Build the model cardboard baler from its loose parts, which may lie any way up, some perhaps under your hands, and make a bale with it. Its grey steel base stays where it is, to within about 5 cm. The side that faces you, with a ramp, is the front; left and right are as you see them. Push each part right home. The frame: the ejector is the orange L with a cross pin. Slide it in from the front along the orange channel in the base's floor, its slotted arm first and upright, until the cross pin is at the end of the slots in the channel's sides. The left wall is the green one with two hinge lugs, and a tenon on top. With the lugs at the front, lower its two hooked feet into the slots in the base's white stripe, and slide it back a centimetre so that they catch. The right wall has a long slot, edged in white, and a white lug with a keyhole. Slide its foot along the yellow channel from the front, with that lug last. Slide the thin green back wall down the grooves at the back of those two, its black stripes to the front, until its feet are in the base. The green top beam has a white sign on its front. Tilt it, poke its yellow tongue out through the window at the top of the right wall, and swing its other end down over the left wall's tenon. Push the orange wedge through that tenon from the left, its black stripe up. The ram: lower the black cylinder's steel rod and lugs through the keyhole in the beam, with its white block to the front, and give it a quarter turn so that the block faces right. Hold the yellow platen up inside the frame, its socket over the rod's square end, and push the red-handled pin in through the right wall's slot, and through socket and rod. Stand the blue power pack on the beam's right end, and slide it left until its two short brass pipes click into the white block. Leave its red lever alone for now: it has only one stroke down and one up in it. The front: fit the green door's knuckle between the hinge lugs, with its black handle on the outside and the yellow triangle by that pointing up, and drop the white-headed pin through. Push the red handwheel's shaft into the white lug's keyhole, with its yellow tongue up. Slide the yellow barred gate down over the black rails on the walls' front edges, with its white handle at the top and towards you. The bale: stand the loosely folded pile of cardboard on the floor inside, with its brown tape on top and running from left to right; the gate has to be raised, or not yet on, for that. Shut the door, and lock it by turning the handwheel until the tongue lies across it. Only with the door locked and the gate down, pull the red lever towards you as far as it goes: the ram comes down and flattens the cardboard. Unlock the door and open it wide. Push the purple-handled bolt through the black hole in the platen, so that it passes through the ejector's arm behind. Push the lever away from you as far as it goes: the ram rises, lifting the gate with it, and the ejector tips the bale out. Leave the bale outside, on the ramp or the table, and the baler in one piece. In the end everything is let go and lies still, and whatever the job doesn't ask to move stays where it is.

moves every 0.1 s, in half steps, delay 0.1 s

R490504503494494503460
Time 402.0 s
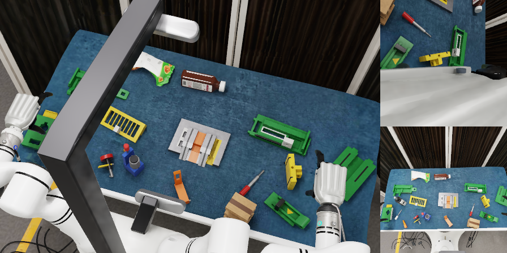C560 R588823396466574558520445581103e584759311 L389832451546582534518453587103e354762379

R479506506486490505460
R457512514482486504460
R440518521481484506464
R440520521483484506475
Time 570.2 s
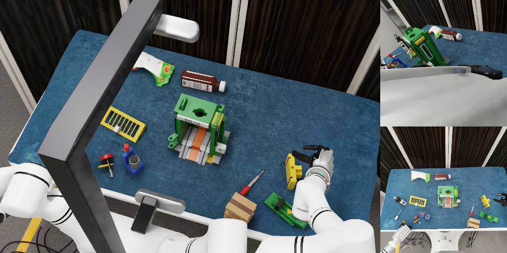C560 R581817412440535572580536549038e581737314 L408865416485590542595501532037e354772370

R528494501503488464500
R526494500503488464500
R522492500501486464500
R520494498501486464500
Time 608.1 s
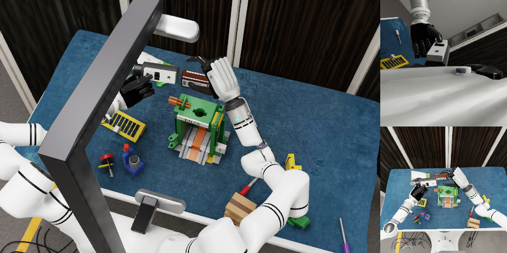C560 R502783454406523524494416554061e564782361 L474793463574438524518554582055e369773399

L513482491499506486490
L509486493499504488490
L504490496501500492490
L504492496501502490490
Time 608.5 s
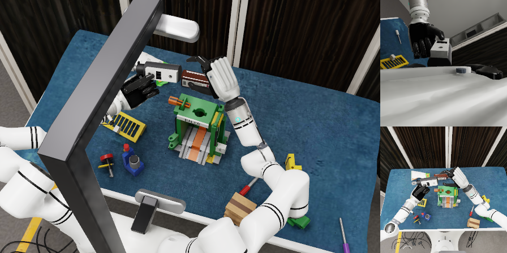C560 R502783454406523524494416554061e564782361 L476791461569432522525552581055e370777397

L506488497501502486490
L504490496501502490490
L502492496499502490490
L500492498499502488490
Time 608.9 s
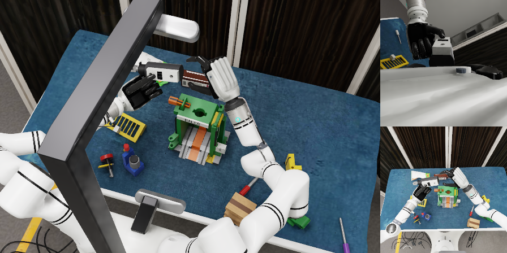C560 R502783454406523524494416554061e564783361 L477789460565427521530550581055e370783394

L502496498501502492490
hold
L498496502
L498496500
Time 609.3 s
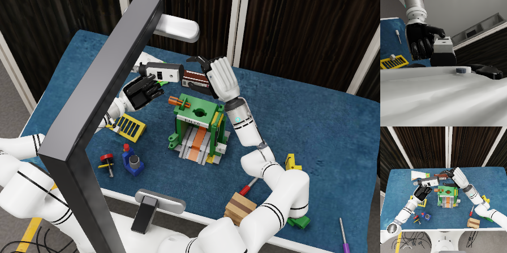C560 R502783454406523524494416554061e564783361 L477789460562424520533549581055e371786392

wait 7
R486504503500502498500
R473508506500504496500
R472506503
R480502504
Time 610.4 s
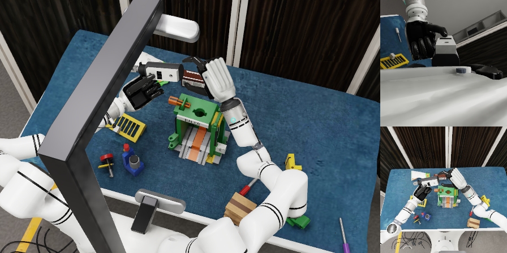C560 R499784455407525526493416554061e563783362 L477788459562424520533549581055e371786391

R483502506
R483502506
R487502507
R489502507
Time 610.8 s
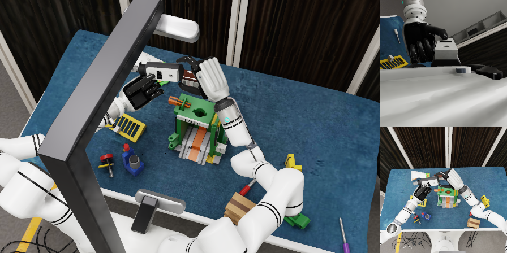C560 R495785455406524526493416554061e561784363 L477788459562424520533549581055e371786391

R489502507
R489502505
R496500504500502500461
R502500502500502500461
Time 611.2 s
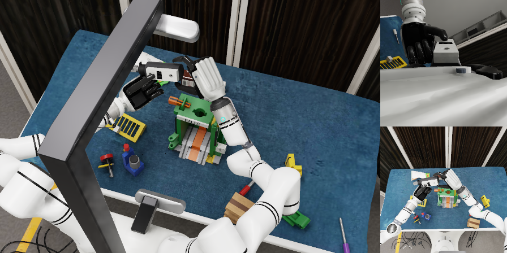C560 R492785456407524526493416554054e560785364 L477788459562424520533549581055e371786391

R502498502500500500483
R502500500500500500483
R502500500500500500483
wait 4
R504498500501496492490 L500500502500500500518
R504498500502492482490 L500500502500500500518
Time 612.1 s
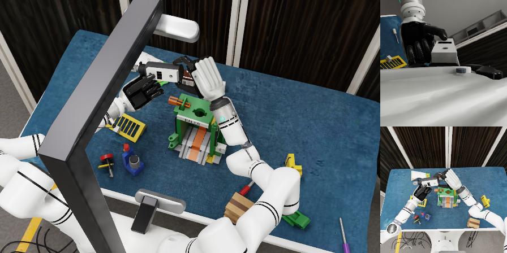C560 R492785456407525526493416554048e560784364 L477788459562424520533549581055e370786391

R506494499503490470490 L490510499500500500513
R510492497501486464490 L482522496500498500505
R516492495502486460490 L466536499
R520490498504486458490 L456546496
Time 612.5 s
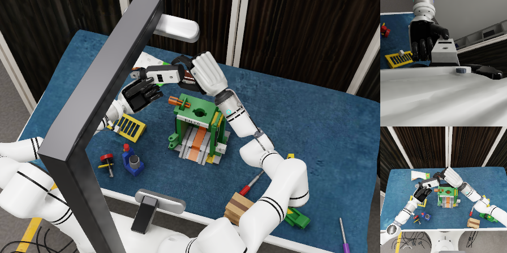C560 R493784455411542517472419552048e564774366 L476791458562424519534548581062e370788388

R522484498504486460490 L462542497505496514500
R524484498504488458490 L470528503514492527500
R522480496504488458490 L473512506517494534500
R526486496502490458490 L466506515517492534500
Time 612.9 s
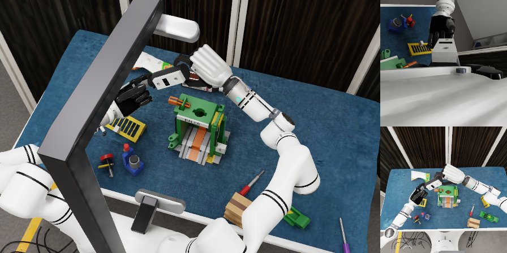C560 R497782454424565509446430547049e565759367 L469797458570431517525546585062e366788383

R525486494502490460490 L469502513517494536500
R523482494502490460490 L467502511515494536500
R523484494502492458490 L461498514515494536500
R523486494502492458490 L457496514517496538500
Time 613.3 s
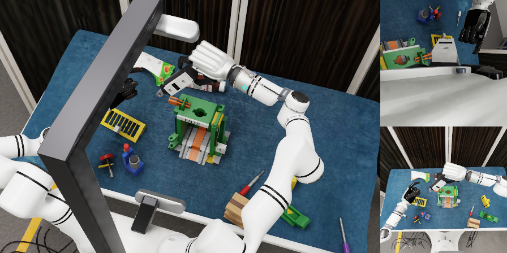C560 R502781452445584503425450544049e563745368 L462796461584448513510539592062e362774388

R523488492502492460490 L452494516517496538500
R521490492502492460490 L448494515515494537500
R517494490502492460490 L447496513515494537500
R515496491504494460490 L443496513515496537500
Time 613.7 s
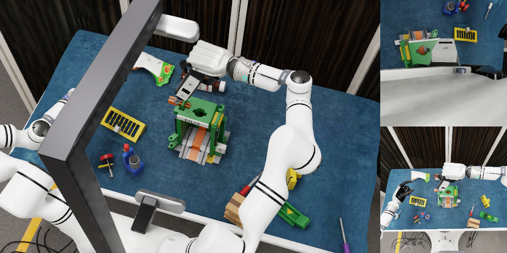C560 R506781450471596500412473539049e558733367 L452794464595470512497528596062e359759389

R511500491503494464490 L439496512515496537500
R509502493503494468490 L435498510515494537500
R504506496500494476490 L433500508515492537500
R502506498502496482490 L429502506513492537500
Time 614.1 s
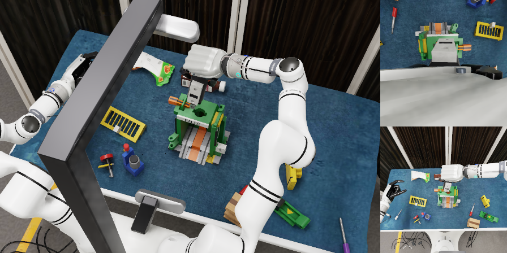C560 R509782448494600500407495535049e553726366 L440793467599494513488514598062e358746387

R500514502503498490490 L428504501513494537500
R498522500 L426506499515494537500
R500514502 L424508495513494537500
R500506500 L422510493513494537500
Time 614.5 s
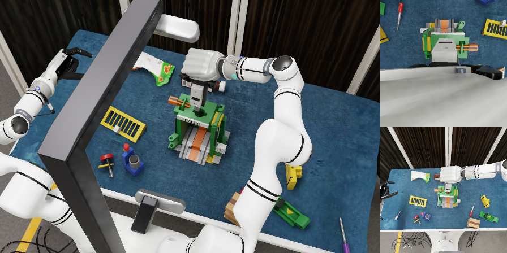C560 R509786448501600500406501534049e551724367 L426792467597519517482500598062e357737382

L452510496508496523500
L453512492506496523500
R498496502 L439516488509496531500
R498496502 L447514491506494523500
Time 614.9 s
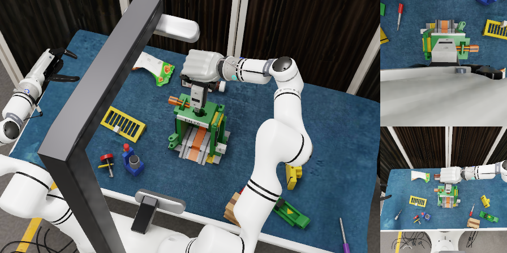C560 R509786448501600500406501534049e552725367 L416793466591536522481488598062e357732378

L449516489506496523500
L439518484507496531500
L447518487506496523500
L447518485506496523500
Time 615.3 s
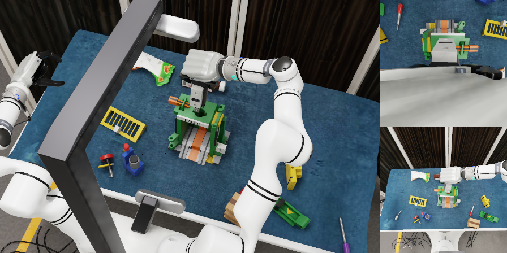C560 R509786448501600500406501534049e552725367 L405796464582550527482479596062e356730374

L437524482507498531500
L445522485504496522500
L447522483504498524500
L442526479507500533500
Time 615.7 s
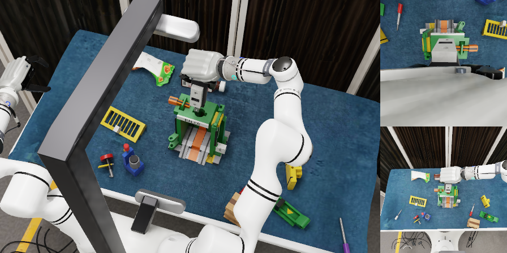C560 R509786448501600500406500534049e552725367 L395798462572562530485471595062e356730371

L451524481504498524500
L456524480504498524500
L454526480505500529500
L457524482502498522500
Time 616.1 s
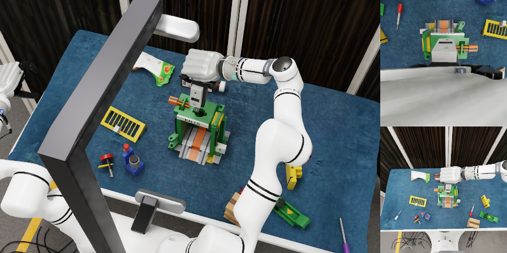C560 R509786448501600500406500534049e552725367 L386802458559574534492464593062e355731369

L467522483502498520500
L471520485504500522500
L471522485502500520500
L479516488501500516500
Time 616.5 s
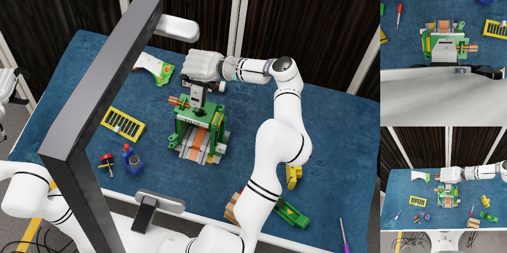C560 R509786448501600500406500534049e552725367 L380805456546581536498460592062e353734367

L483514488501500514500
L485514489501500516500
L485516489501498516500
L487514491501498514500
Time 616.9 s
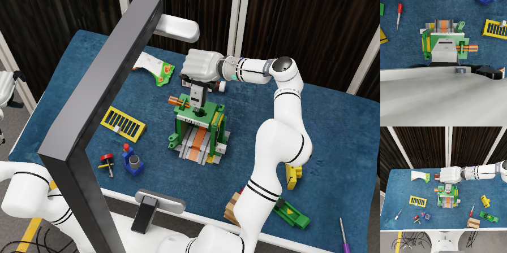C560 R509786448501600500406500534049e552725367 L377807454536585538503458591062e353735367

L491512491501500510500
L493512491501500514500
L491514491502498520500
L497510494501498510500
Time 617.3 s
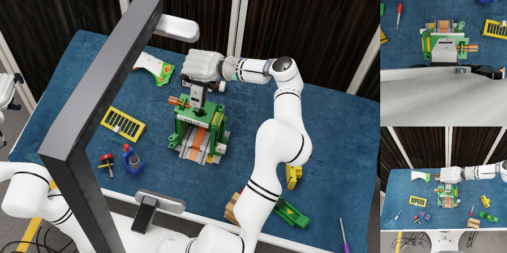C560 R509786448501600500406500534049e552725367 L375808453526588540508457590062e352737366

L500508496
L498506498
L498506496
L498506496
L498506498
L498506498
L498506498
L498506498
L498506498
L498506498
L498504498
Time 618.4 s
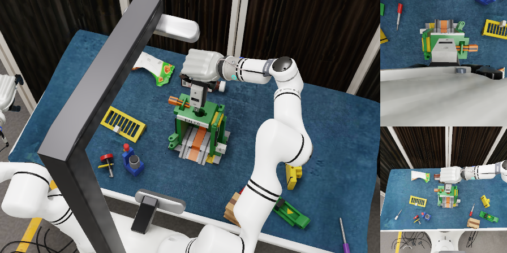C560 R509786448501600500406500534049e552725367 L375809453524588540508457590062e352738366

hold
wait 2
R502506500498502498490
R504510500
R506514499496502496490
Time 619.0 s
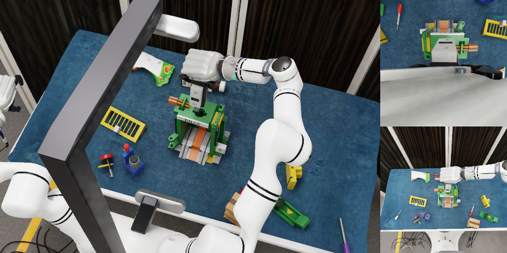C560 R509786448501600500406501535049e551724367 L375809452524588540508457590062e352738366

R506516499497502494490
R504518500
R500518500
R500516498
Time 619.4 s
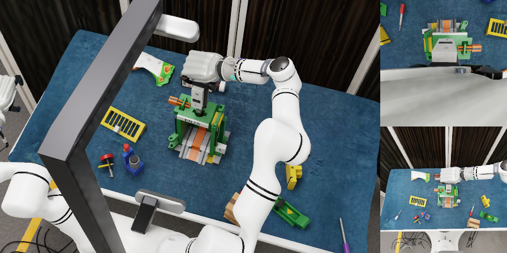C560 R509788449504600499407504535049e551724367 L375809452524588540508457590062e352738366

R502518498
R502518498
R502516498
R500516498
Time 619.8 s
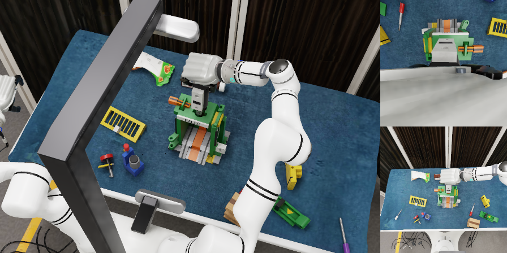C560 R509791448504600499407504535049e551725367 L375809452524588540508457590062e352738366

R500518500
R500516498
R500516498
R500516500
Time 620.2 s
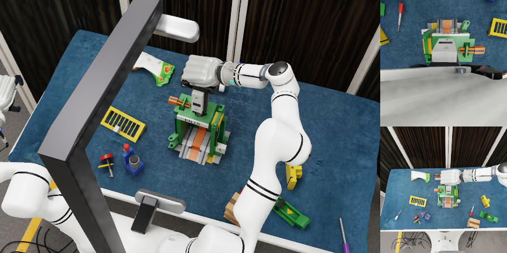C560 R509793448504600499407504535049e552726368 L375809452524588540508457590062e352738366

R500516498
R500516498
R500516498
R500514498
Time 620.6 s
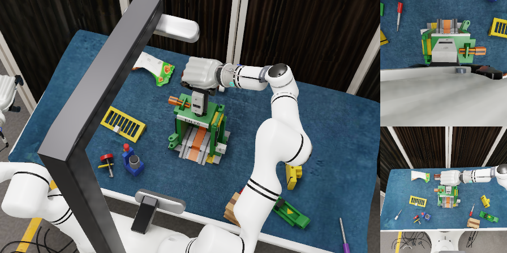C560 R509795449504600499407504535049e552727368 L375809452524588540508457590062e352738366

R500514498
R500512500
R500514498
R500514498
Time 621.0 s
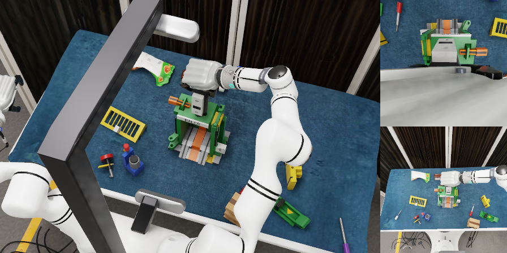C560 R510797449504600499407504535049e552727368 L375809452524588540508457590062e352738366

R500514498
R500512498
R498512498
R500514498
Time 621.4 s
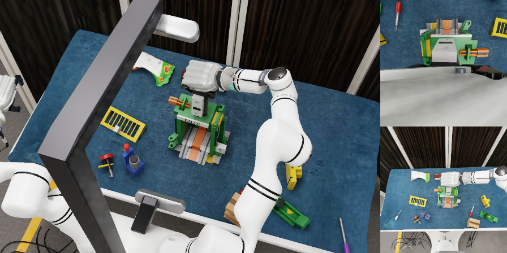C560 R510799448504600499407504535049e552728369 L375809452524588540508457590062e352738366

R500510498
R500506500
R500504500
R500504498
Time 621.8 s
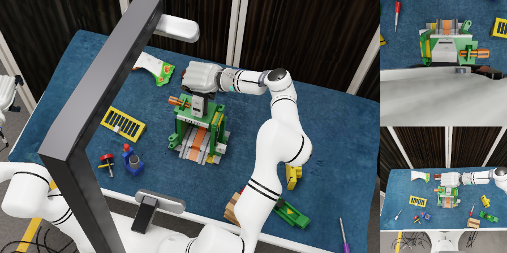C560 R509800448504600499407504535049e553729369 L375809452524588540508457590062e352738366

R500504498
R500504498
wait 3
R500504498
R500506500
R500510500
R500514500
R500514500
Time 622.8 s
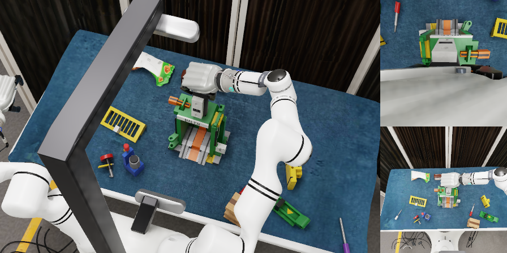C560 R509801448504600499407504535049e553729369 L375809452524588540508457590063e352738366

R498514498
R500512498
R500510500
R500510500
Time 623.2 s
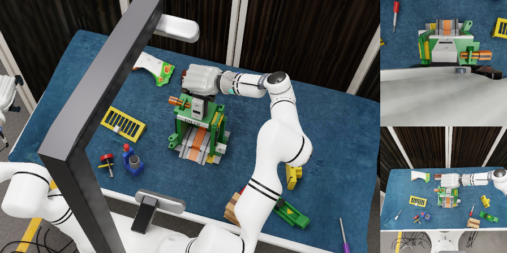C560 R510803448504600499407504536049e553730369 L375809452524588540508457590063e352738366

R500508500
R500508500
R500512498
R500500500
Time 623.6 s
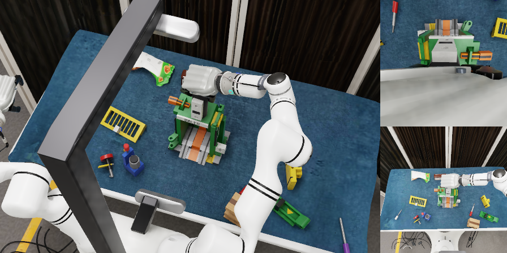C560 R509804449503600499407503536049e553731370 L375809452524588540508457590063e352738366

hold
hold
hold
hold
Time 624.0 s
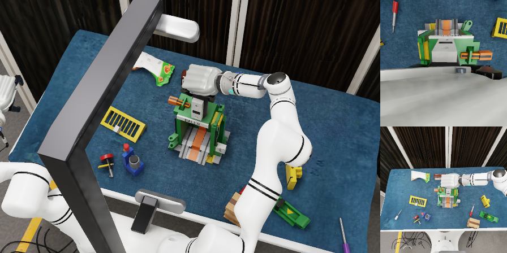C560 R509804449504600499407504536049e553731370 L375809452524588540508457590063e352738366

R498502500500500500516 L502504502501496510500
R498500500502500502516 L504510504502490518500
R498488500502500502512 L525522508504484520500
R500478498 L541534514504482524500
